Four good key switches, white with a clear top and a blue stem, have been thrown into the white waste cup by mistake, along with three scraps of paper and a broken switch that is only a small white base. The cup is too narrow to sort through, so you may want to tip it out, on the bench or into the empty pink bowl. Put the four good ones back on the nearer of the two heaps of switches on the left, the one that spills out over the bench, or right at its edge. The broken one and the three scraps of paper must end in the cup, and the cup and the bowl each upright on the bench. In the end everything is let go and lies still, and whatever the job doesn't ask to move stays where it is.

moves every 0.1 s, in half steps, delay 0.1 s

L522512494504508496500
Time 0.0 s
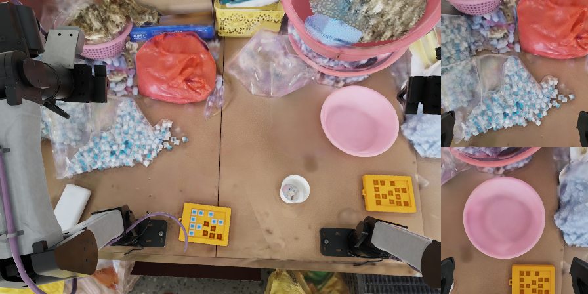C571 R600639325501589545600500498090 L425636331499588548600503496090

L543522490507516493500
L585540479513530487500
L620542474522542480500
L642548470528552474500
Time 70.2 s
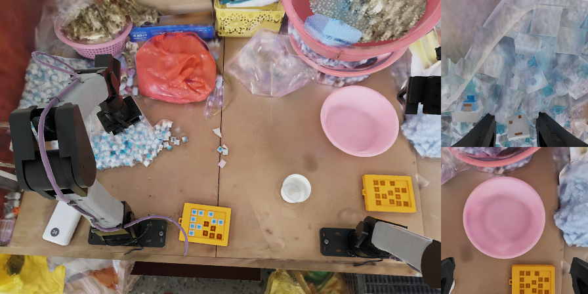C571 R600639325501589545600500498090 L428703333500600495584502554028

L553402491
L598430474506490497500
L629458461505480494500
L653482453509462489500
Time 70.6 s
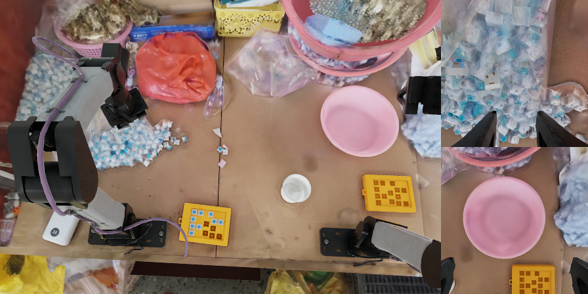C571 R600639325501589545600500498090 L440693333500600500585500553028

L666496450511450485500
L675498457515440483500
L678496469520434478500
L673496475522428478505
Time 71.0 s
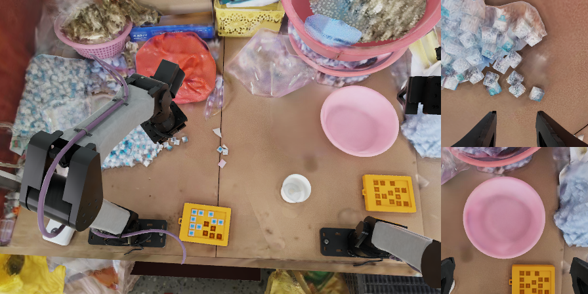C571 R600639325501589545600500498090 L468695323504600504575494565028

L667500476522426476505
L623512485517438483500
L584530493511450487500
L541524507507464493500
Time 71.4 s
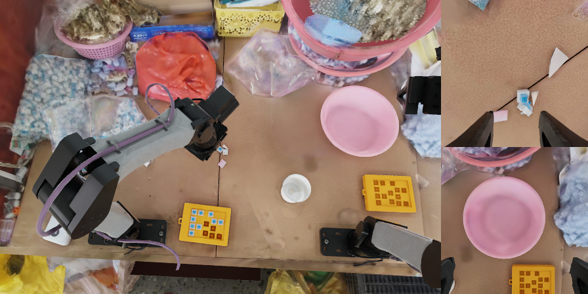C571 R600639325501589545600500498090 L491697317511598513557482580033

L517510511508476497500
L509498507506486497500
L504496504504492500500
hold
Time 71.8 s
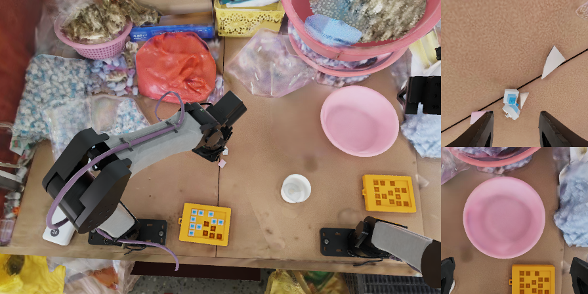C571 R600639325501589545600500498090 L493699319512598517548479585033

hold
hold
hold
hold
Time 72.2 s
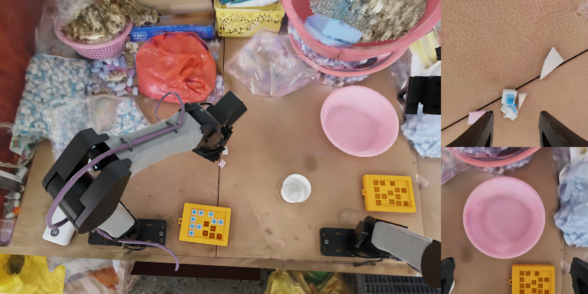C571 R600639325501589545600500498090 L493699319511598518548479585033

hold
hold
hold
hold
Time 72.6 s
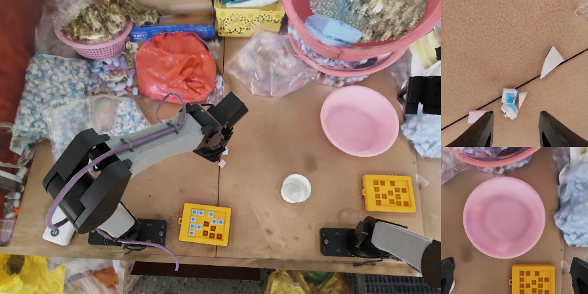C571 R600639325501589545600500498090 L493699319511598518547479586033

L502516498500504500500
L504534496500508500500
L504546496500508500500
L502552498500506500500
L506544503
L509536507502504496500
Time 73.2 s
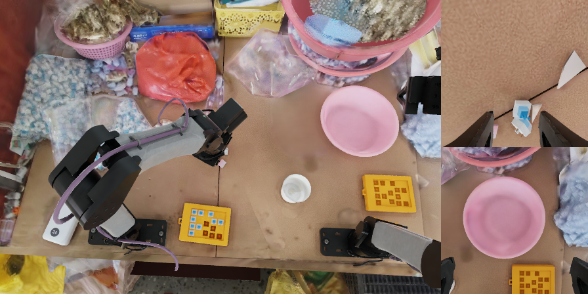C571 R600639325501589545600500498090 L492706317509598516549481585033

L511528507502504496500
L508524505502504496500
L506516503
L504512502
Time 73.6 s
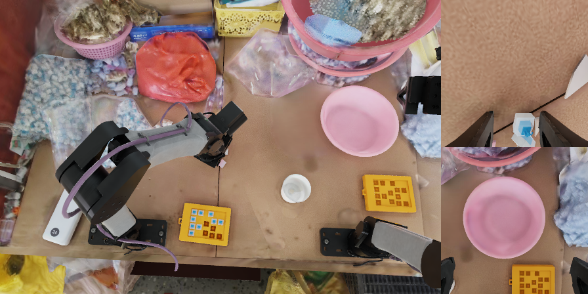C571 R600639325501589545600500498090 L493709318510598517549480585033

L500512500500504498495
L500512498500504498495
L500512498500504498492
L500510500500504498492
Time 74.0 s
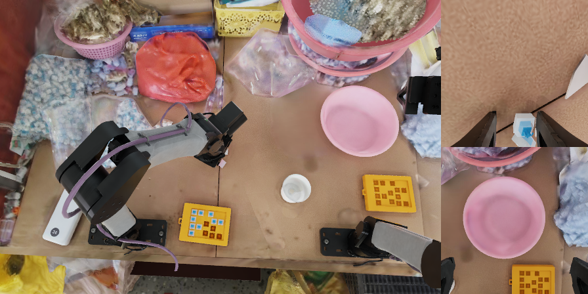C571 R600639325501589545600500498090 L493709318510598517549480585026

L500510500500504500492
L500510500500504500492
L500508500500502500492
L500508500498502500493
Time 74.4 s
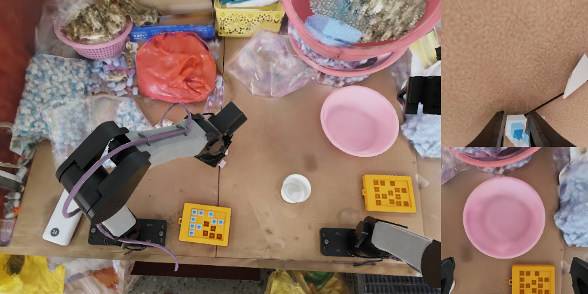C571 R600639325501589545600500498090 L493709318511598518549479584015

L500508498498502500494
L500508498498502500495
L500508498498502500495
L500486498498504500506
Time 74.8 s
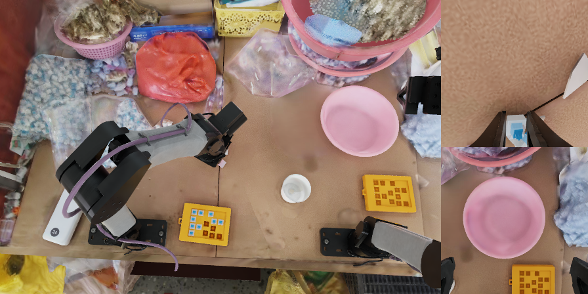C571 R600639325501589545600500498090 L493709318511598518549479584015

L500464498
L500442498485502507500
L502422500473502514500
L504418500469502515500
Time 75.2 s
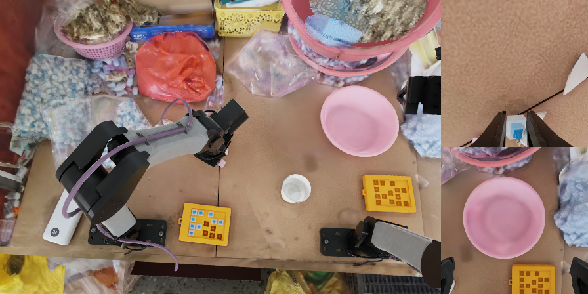C571 R600639325501589545600500498090 L495703319509599514550483585015

L489442485462502519500
L469480470466502521500
L467496469473502516500
L474500474483500509500
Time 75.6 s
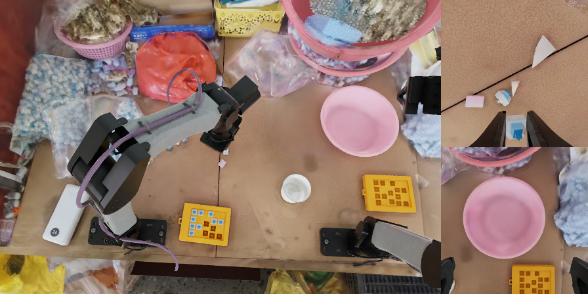C571 R600639325501589545600500498090 L495696319502600503552497586015

L485496485488500503500
L493496493492500501500
L496496496494500499500
L496496500
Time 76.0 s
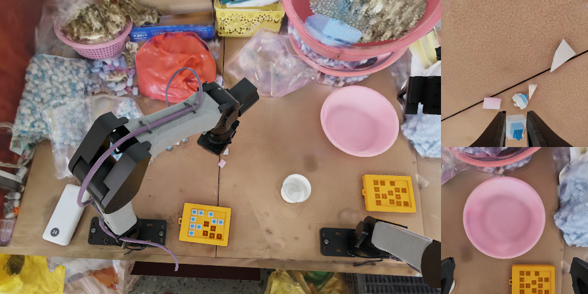C571 R600639325501589545600500498090 L494696318499600500552500585015

L498496500
L498496500
L498496500
L498496500
L498496500
L498496500
hold
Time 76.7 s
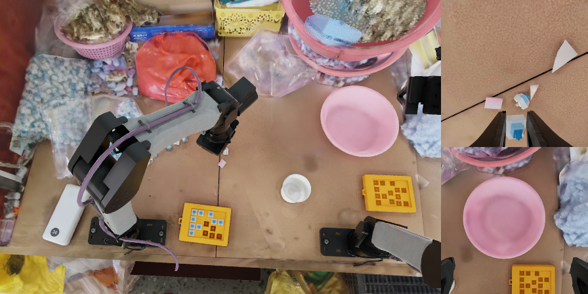C571 R600639325501589545600500498090 L493695318500600498552501586014

hold
hold
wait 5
L474500504500506500500
L451500508500512500500
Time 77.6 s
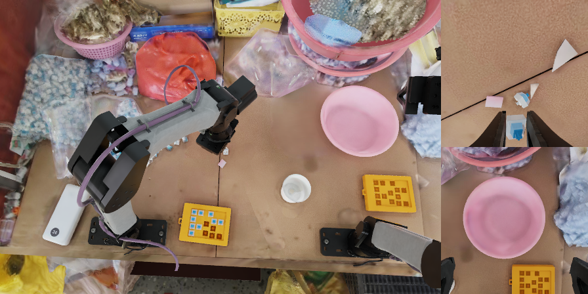C571 R600639325501589545600500498090 L493695318501600498552502585014

L403502512500522502500
L370498511502532500500
L349490517506542497500
L343488521508550495500
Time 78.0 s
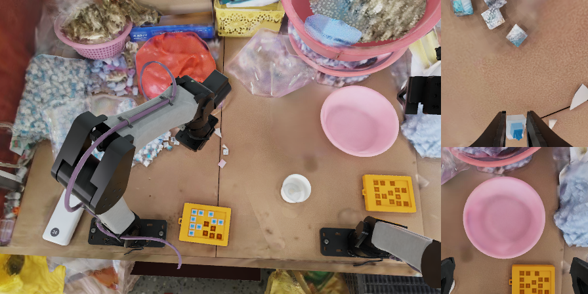C571 R600639325501589545600500498090 L473696320499600494558505581014

L343494523508558495500
L343498523506562497500
L345502521506564497500
L349502521506566499500
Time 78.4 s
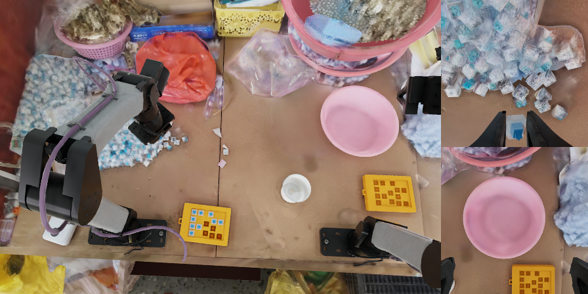C571 R600639325501589545600500498090 L445696324500600494572504570014

L377516516508562499500
L405528514508556499500
L447546511506544501500
L471560509504530502500
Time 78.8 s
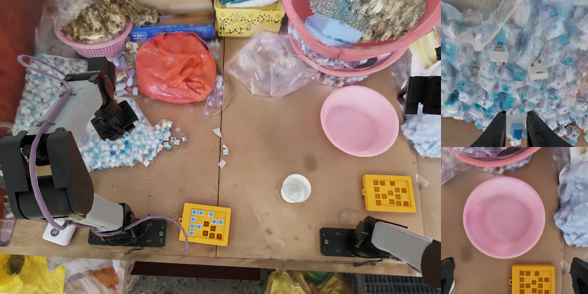C571 R600639325501589545600500498090 L427698326501600496585502553014

L489546507504520502500
L493526511506510501500
L497510512508506503500
L499508508506504503500
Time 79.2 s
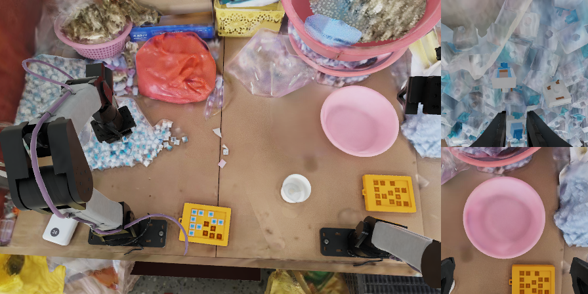C571 R600639325501589545600500498090 L426703326501600496588501547014

L498508504
L498508502
L500508500
L500508500
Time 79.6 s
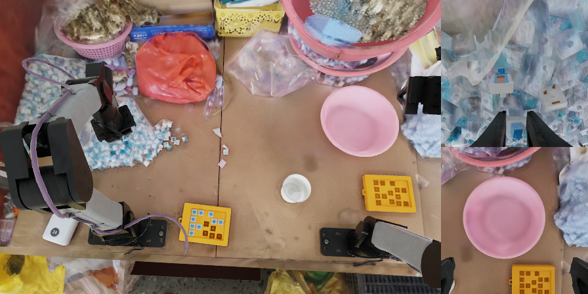C571 R600639325501589545600500498090 L426703327501600497589501546014

L500508500
L500508500
L500508500
L500506500
L498506500
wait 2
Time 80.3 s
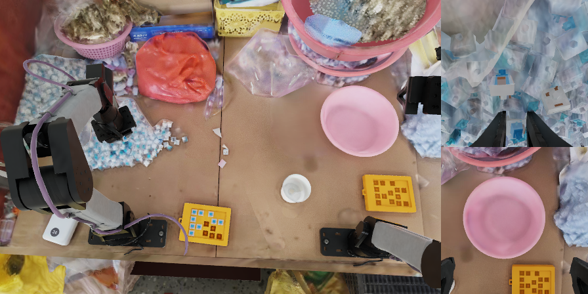C571 R600639325501589545600500498090 L426704327500600497589501546014

hold
hold
L500500498500500500514
L500500500500500500512
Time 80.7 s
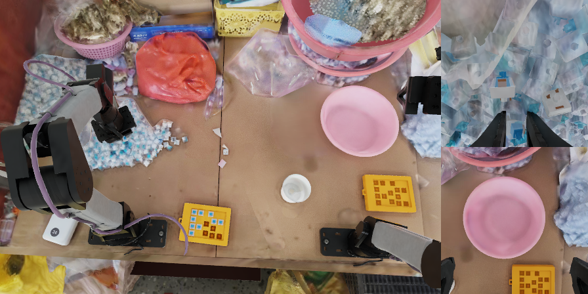C571 R600639325501589545600500498090 L425704327500600497589502546018

L500498500500500500507
hold
hold
hold
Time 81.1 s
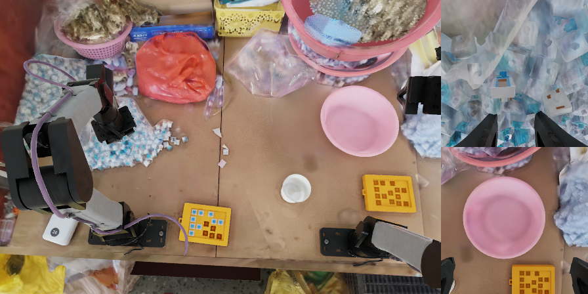C571 R600639325501589545600500498090 L425704327500600497589502546026

L500470500
L500440500
L524418498
L546404498
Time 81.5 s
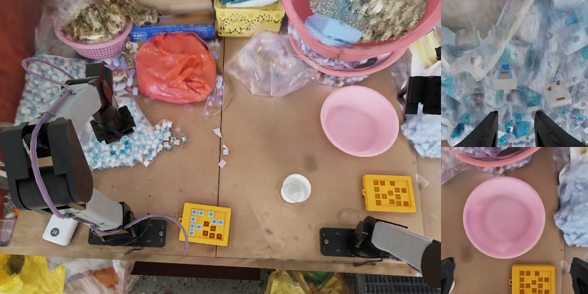C571 R600639325501589545600500498090 L426700327500600496589502546026

L587430487502506500500
L612462474498510500500
L638486468498518498500
L650496469498522500500
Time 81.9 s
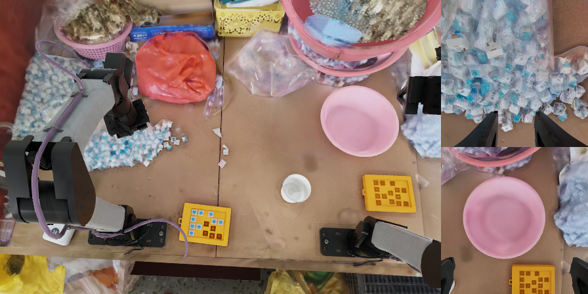C571 R600639325501589545600500498090 L443692326499600498594502535026

L656500469500526500500
L658502470500528498500
L659504480500526498504
L662502488502528498500
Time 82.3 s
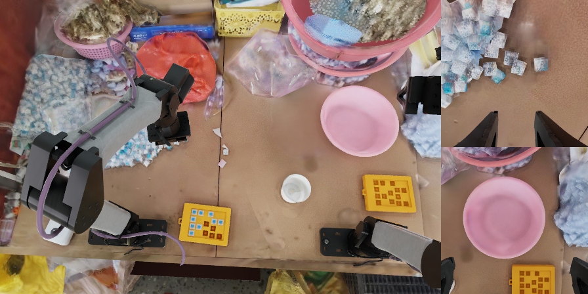C571 R600639325501589545600500498090 L469694320497600497599503512027

L660506490504530498500
L654512489504532496500
L612526492502518498500
L572538498502506498500
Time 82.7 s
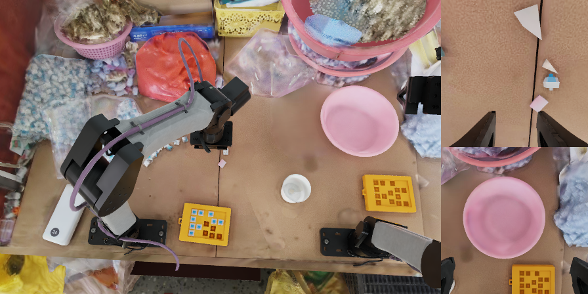C571 R600639325501589545600500498090 L494697317497600498600503491030

L534526503
L519510508502494496500
L513500507502494496500
L508498505
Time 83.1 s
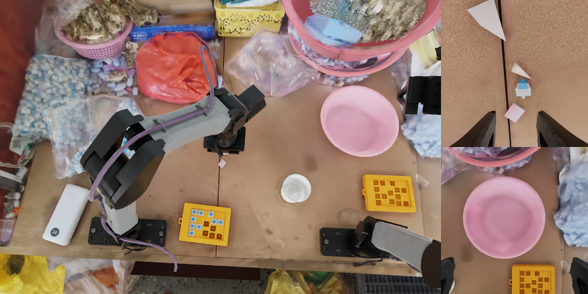C571 R600639325501589545600500498090 L497700317497600498600503491030

L508498503
L506498503
L506498503
L506498503
L506498503
L506498503
L506498501
L508498501
L508498501
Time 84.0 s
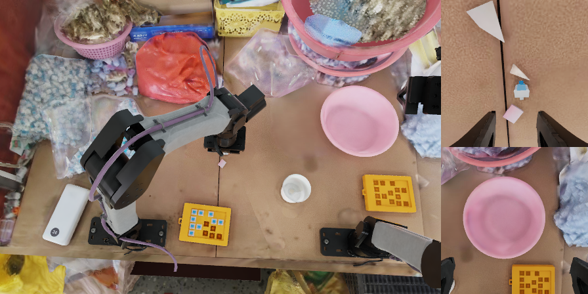C571 R600639325501589545600500498090 L497700317497600498600502492030

L506498503
L508516505500504498500
L511534509500512498500
L511546507500512498500
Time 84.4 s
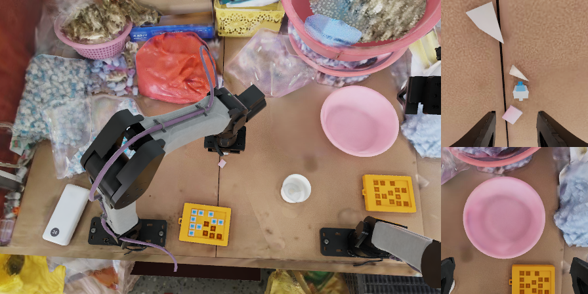C571 R600639325501589545600500498090 L498701318498600499600502491030

L506552501498510500500
L504546498498506500500
L504540500
L504532500
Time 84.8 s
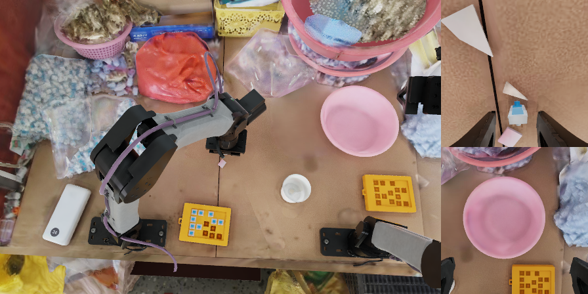C571 R600639325501589545600500498090 L499708318497600498599502487030

L502528500
L502520498
L500514498
L500514498500502500495
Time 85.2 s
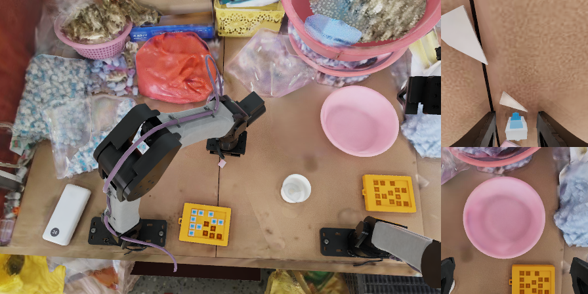C571 R600639325501589545600500498090 L499710318498600499599502487030

L500514496498502500495
L500514496498502500492
L496514496498500502492
L496514496498500502492
